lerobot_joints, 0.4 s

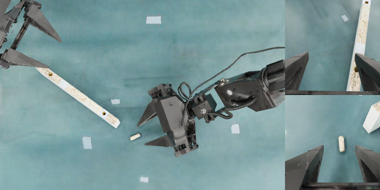R joints 2 22 40 -33 -33 19, -84 9 43, -33 79 -52, 92 38 0, 40. L joints 60 -3 65 100 -61 -33, 86 210 99, -35 -80 -49, -92 40 0, 56. Camera -166 2 797, 22 1 -98, 0 -100 -1
{"right_j1.pos": 2.3, "right_j2.pos": 21.6, "right_j3.pos": 39.6, "right_j4.pos": -32.5, "right_j5.pos": -32.7, "right_j6.pos": 19.0, "right_grip.pos": 65, "left_j1.pos": 59.7, "left_j2.pos": -3.5, "left_j3.pos": 65.2, "left_j4.pos": 100.0, "left_j5.pos": -61.2, "left_j6.pos": -32.6, "left_grip.pos": 92}

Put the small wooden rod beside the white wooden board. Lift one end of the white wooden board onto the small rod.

{"right_j1.pos": 2.3, "right_j2.pos": 21.4, "right_j3.pos": 39.4, "right_j4.pos": -32.3, "right_j5.pos": -32.8, "right_j6.pos": 18.8, "right_grip.pos": 62, "left_j1.pos": 65.2, "left_j2.pos": -2.5, "left_j3.pos": 64.6, "left_j4.pos": 111.3, "left_j5.pos": -66.9, "left_j6.pos": -31.0, "left_grip.pos": 91}
